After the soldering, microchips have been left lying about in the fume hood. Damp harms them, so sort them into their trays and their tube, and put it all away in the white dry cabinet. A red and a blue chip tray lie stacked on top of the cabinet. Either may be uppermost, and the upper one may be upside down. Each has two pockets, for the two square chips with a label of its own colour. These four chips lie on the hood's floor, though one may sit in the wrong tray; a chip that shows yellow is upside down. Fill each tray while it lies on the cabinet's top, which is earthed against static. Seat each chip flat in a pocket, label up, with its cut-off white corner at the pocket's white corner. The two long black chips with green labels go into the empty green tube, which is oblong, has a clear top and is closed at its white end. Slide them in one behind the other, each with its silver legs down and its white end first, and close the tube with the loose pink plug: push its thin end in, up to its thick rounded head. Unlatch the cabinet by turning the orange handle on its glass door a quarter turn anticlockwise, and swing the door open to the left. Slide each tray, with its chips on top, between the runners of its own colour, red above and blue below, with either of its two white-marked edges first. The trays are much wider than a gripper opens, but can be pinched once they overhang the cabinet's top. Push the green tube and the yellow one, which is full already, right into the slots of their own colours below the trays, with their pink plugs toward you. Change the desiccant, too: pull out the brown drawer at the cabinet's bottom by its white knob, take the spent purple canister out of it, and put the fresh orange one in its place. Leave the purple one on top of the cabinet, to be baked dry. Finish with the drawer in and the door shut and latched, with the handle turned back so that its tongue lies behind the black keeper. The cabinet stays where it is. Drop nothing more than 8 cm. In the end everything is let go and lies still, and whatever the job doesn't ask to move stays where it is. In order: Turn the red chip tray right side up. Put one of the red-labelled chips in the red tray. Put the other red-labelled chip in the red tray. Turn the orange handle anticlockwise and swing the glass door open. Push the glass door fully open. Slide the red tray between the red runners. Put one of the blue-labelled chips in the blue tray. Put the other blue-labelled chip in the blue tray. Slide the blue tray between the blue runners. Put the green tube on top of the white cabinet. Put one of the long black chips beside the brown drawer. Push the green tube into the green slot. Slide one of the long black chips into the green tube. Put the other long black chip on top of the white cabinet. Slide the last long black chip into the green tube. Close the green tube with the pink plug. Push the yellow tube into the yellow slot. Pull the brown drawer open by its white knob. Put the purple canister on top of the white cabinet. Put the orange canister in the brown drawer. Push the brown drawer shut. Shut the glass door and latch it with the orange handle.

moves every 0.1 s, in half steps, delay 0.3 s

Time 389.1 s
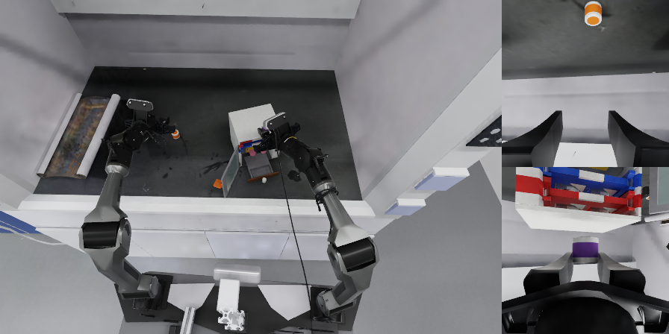C559 R513674394452543576416504445029 L423683410515553583402500518046

R496486532496498506490
R498482524499498508490
R499478512499500508490
R499476508501500508490
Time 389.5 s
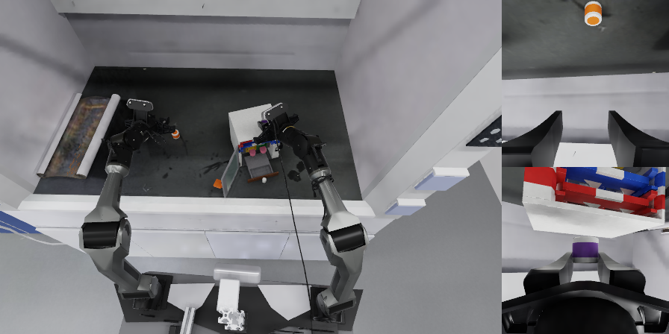C559 R512676402452547574418505443029 L423683410515553583402500518046

R494476506501500510490
R495476508501500510490
R495478508499500510490
R495478508499500510490
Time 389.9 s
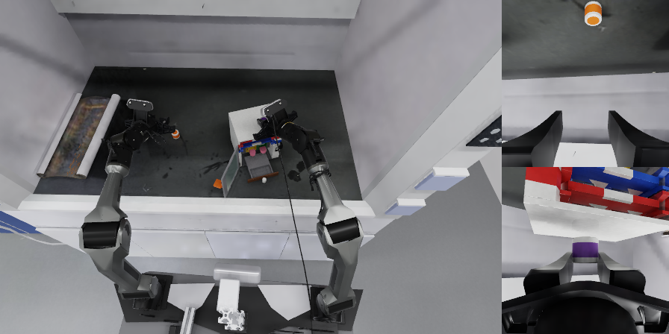C559 R512677405452548573418504443029 L423683410515553583402500518046

R498474502501500510490
R500472498503500510490
R502468494503500510490
R501466492503500510490
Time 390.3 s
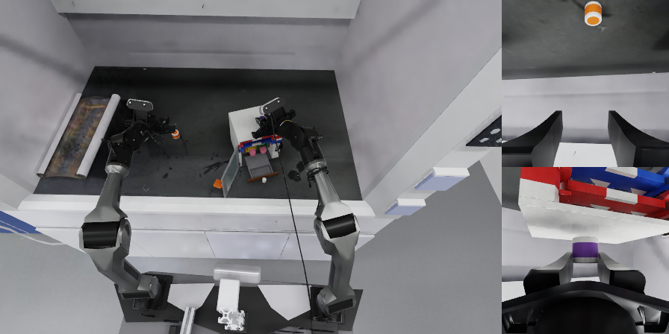C559 R511679408451549572418503443029 L423683410515553583402500518046

R499466492503500510490
R499466492503500510490
R497468492503500508490
R499474492502500506490
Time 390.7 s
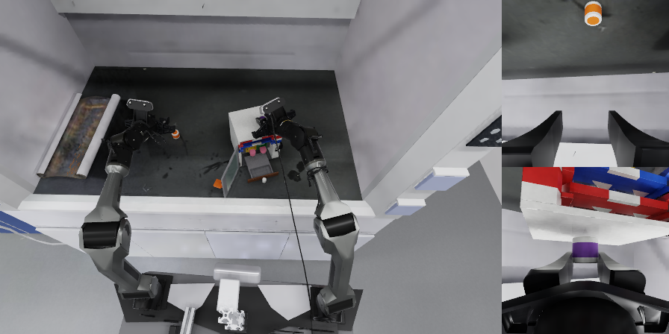C559 R511679408451549572418502443029 L423683410515553583402500518046

R500478494
R500484496
R500492498
hold
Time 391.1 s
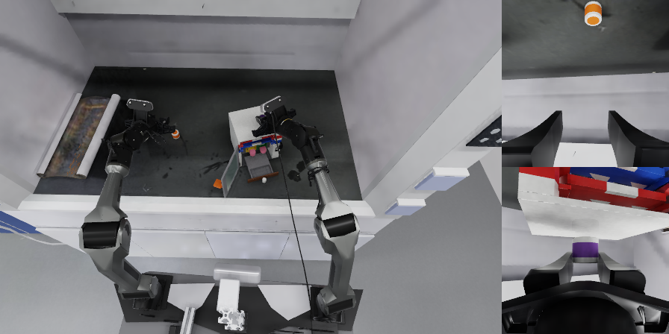C559 R511676407450547572418501443029 L423683410515553583402500518046

hold
hold
hold
R500506500
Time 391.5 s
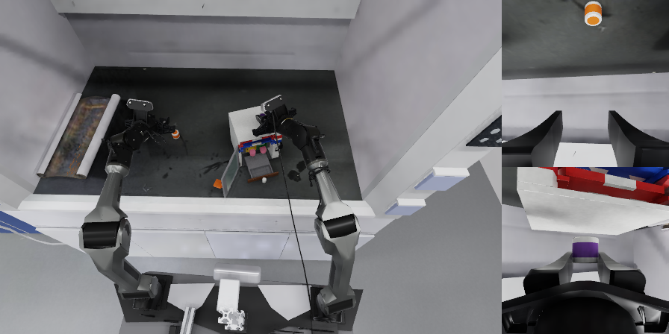C559 R511675407450547573418500443029 L423683410515553583402500518046

R500512500
R502520500
R502526502
R502526504
R502518504
R502516504
R502518504
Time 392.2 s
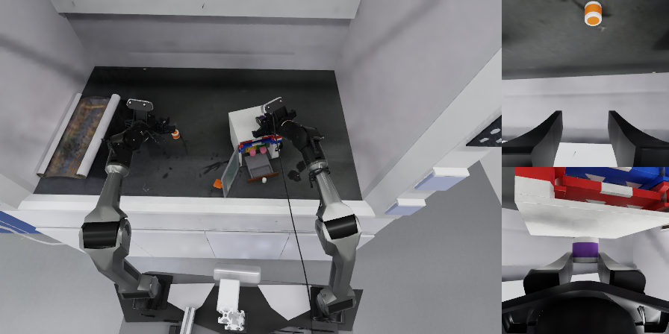C559 R511678406449547572418499443029 L423683410515553583402500518046

R502518504
R502518504
R502516504
R502512502
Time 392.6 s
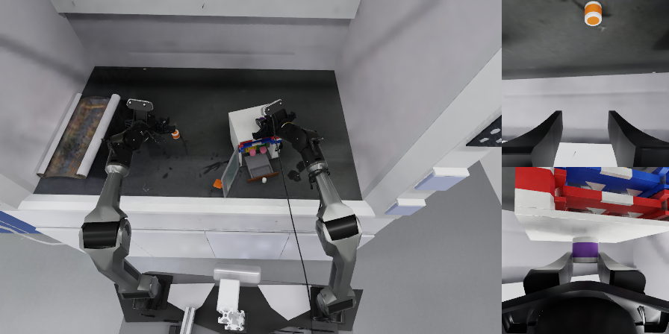C559 R511680406449547572418499443029 L423683410515553583402500518046

R502508502
R502506502
R502506502
R502506502
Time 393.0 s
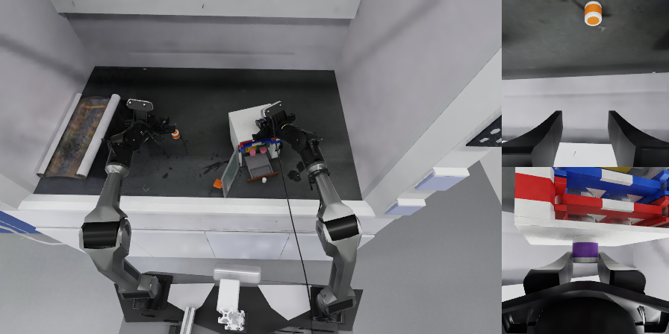C559 R511681406449547572418499443029 L423683410515553583402500518046

R502506502
R502504502
hold
hold
R500502500500500500514 L499512510498498500500
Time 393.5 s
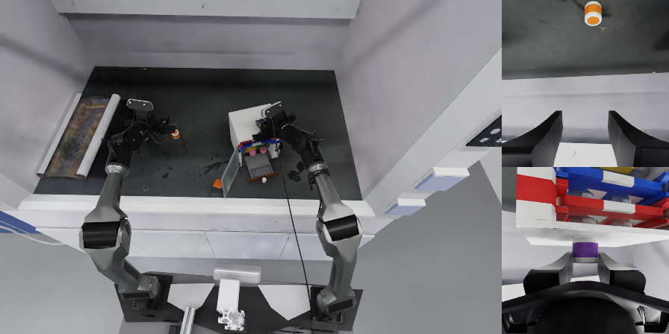C559 R511681407449546573418500443029 L423683410515553583402500518046

R500502500500500500513 L497524518496496500500
R500496498500500500511 L496546534492492501500
R502486498 L497562548490488499500
R502482496 L499562548490488499500
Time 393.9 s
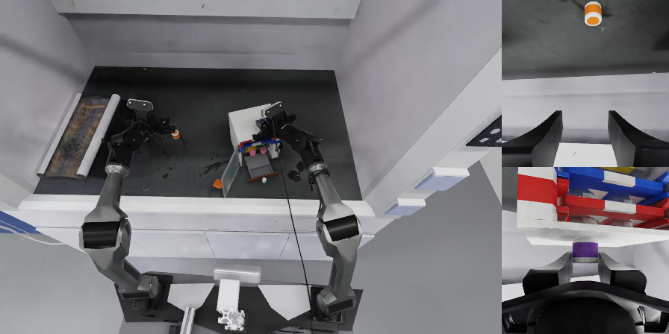C559 R511681407449546573418500443040 L423684411515554583402500518046

R503466492 L499564548492488501500
R505454486 L501562548494488502500
R507448483 L503560548496490502500
R516454477 L505562546496490502500
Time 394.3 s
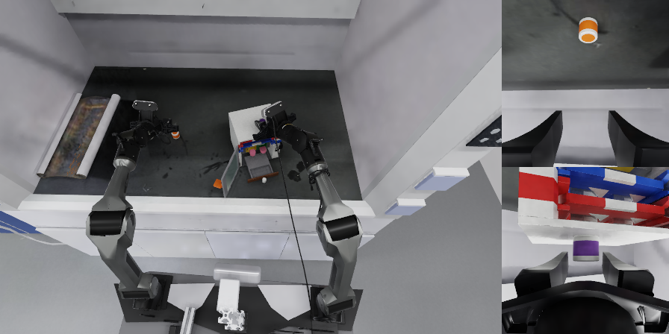C559 R512680407449546573418500443041 L422696417510560579401502511046

R526464472500498500500 L505562546496490502500
R528474474 L505552542498492504500
R540496463500500502500 L506536532500494504500
R547518455500500504500 L506522526502496504500
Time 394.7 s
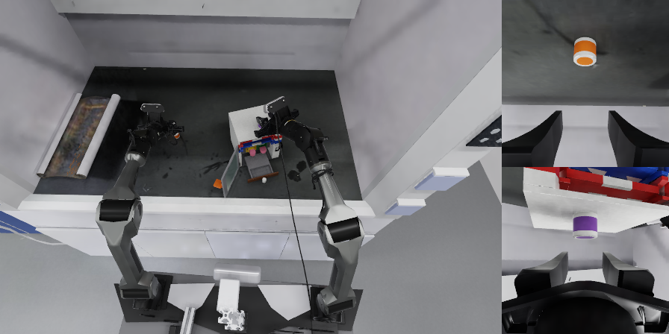C559 R514671404449545573418500443041 L422709424505564576400502505046

R543524461 L505506518504498504500
R546526465502504506493 L503492512506498504500
R549530461502508506493 L503484508506500504500
R553538458500510506500 L502478506506500504500
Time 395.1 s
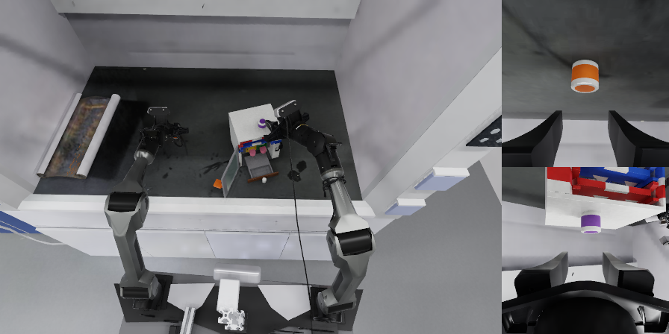C559 R522671397449544574418499443041 L423718428502567575400501501046

R553544458500512504476 L502478504506502504500
R553550456498512504476 L502478502504502504500
R551556456496512502489 L502480502504502504500
R536548470496508502500 L502482502
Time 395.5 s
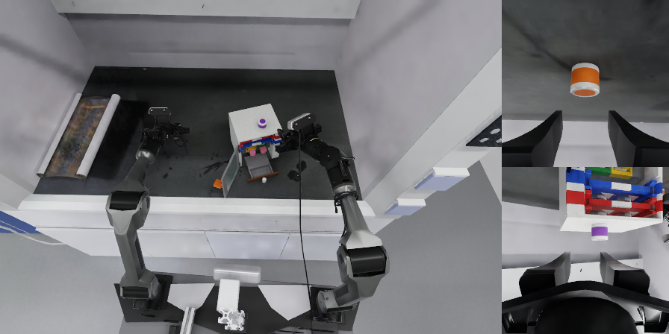C559 R532674389453540579414499449023 L423719429501566575400501500046

R532552468494508502500 L502486500
R534562464492508503500 L500488500
R537572457490510501500 L500490500
R526564468490506501500 L500490500
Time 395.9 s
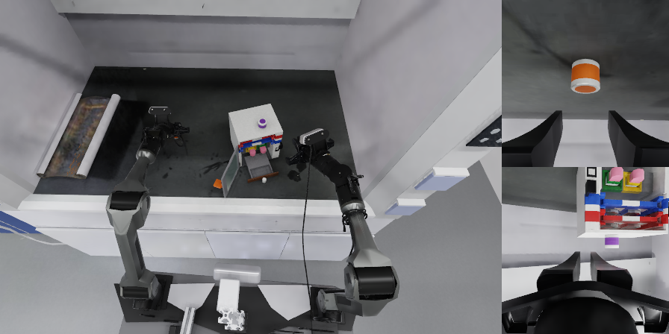C559 R541678382460537584410500457011 L423718429501566575400500501046

R524566466488506501500 L500494500
R523572460488506501500
R527580454486508501500
R516570465486504501500
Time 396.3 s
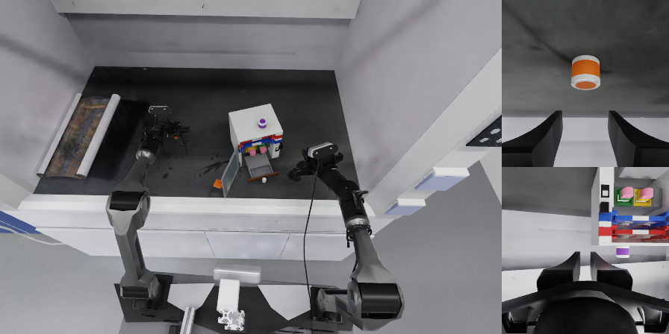C559 R549684375468538587406500466011 L423717430501565576400500501046

R512568467486502503500
R508568467486502503500
R504570468486500501500
R498564474486498503500
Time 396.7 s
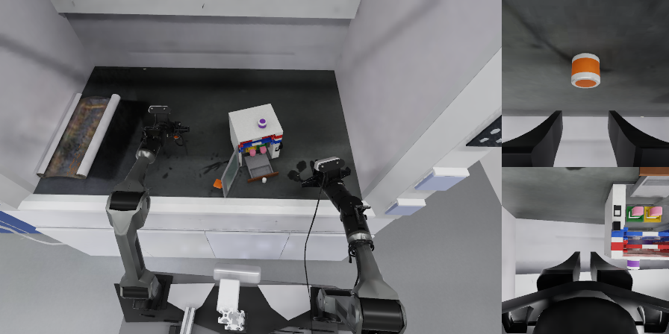C559 R556691368477539589403501475011 L423716430501565576400500501046

R493556480486494503500
R487550487486492503500
R483548489486490505500
R479546489486490505500
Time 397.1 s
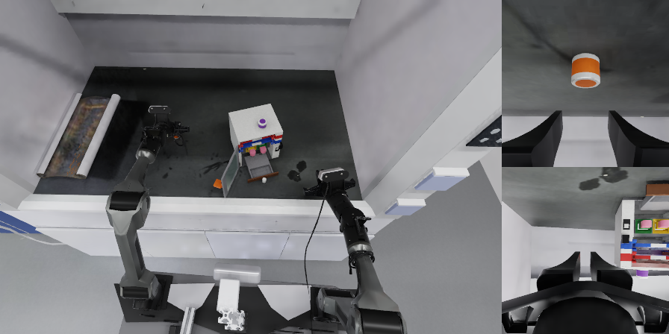C559 R561697362485541590402502482011 L423716430501565576400500501046

R477546492486488505500
R477544492486488505500
R477546492486488505500
R477546492486488505500
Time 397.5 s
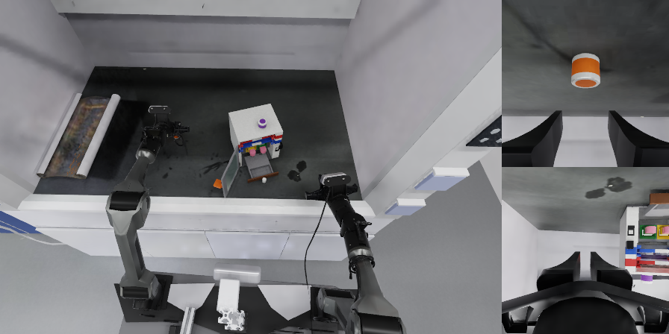C559 R563699360487542590401503485011 L423716430501565576400500501046

R474542496488488505500
R472536500488486505500
R470534504488486505500
R466534504488484507500
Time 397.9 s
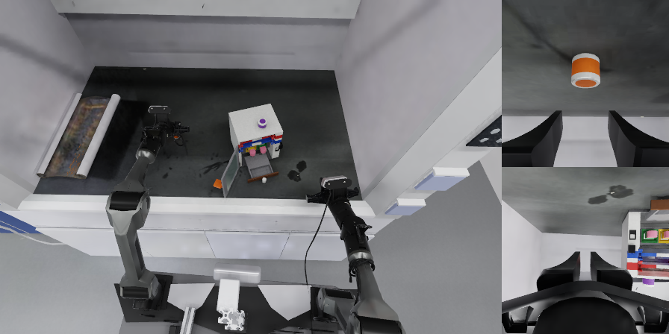C559 R564701358489543590401503486011 L423716430501565576400500501046

R466534504488484507500
R466534504488484507500
R468532504488484507500
R472522502492486505500
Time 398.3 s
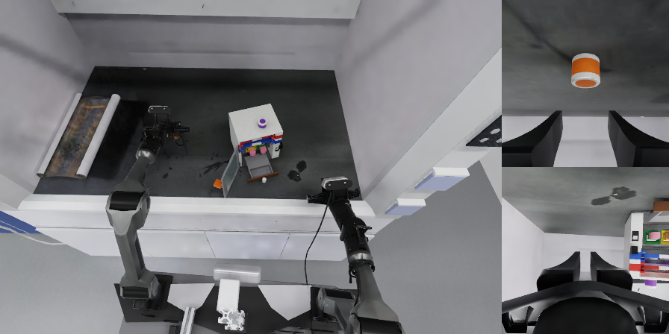C559 R565701358490543590401504487011 L423716430501565576400500501046

R480512499496490502500
R490504501
R496502500
hold
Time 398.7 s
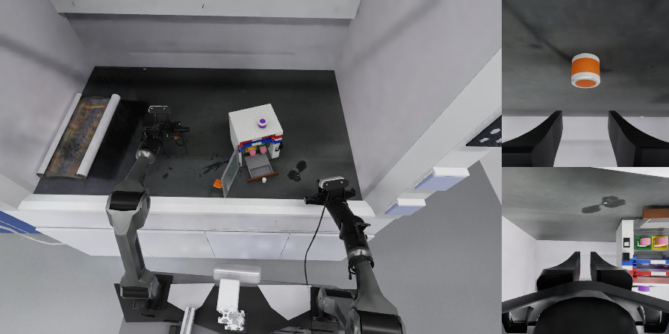C559 R562704358484547587402500482011 L423716430501565576400500501046

hold
hold
hold
L500506500
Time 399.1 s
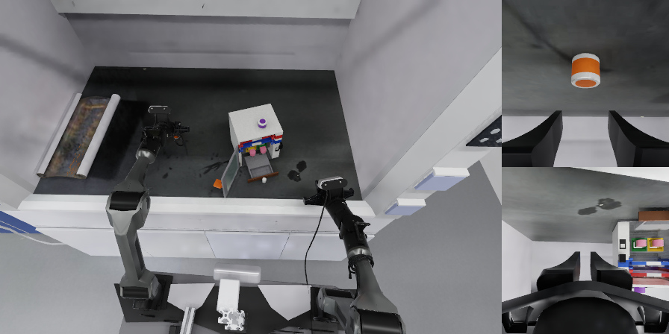C559 R561705358483547587402501480011 L423716430501565576400500501046

L500514500
L500528500
L500536500
L500538502
L500532504
L500530504
L500530504
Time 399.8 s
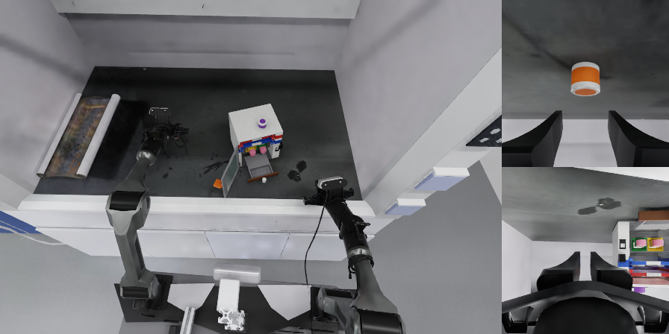C559 R561705358483547587402500480011 L423720429501565576400500501046

L500532502
L502532502
L502528502
L502524502
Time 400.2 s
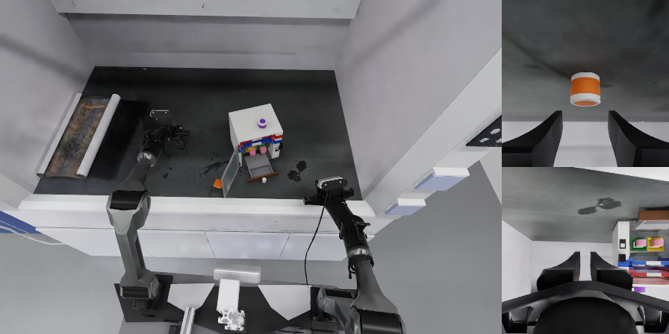C559 R561705358483547587402500480011 L423722429501565576400500501046

L502524502
L502520502
L502518502
L502514502
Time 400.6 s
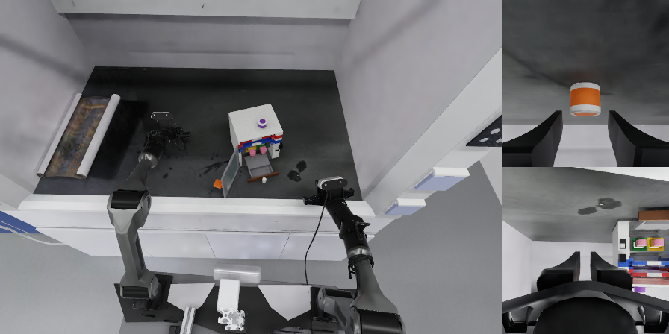C559 R561705358483547587402500480011 L423724429500565576400500501046

L500514502
L502514502
L502512502
L500508500
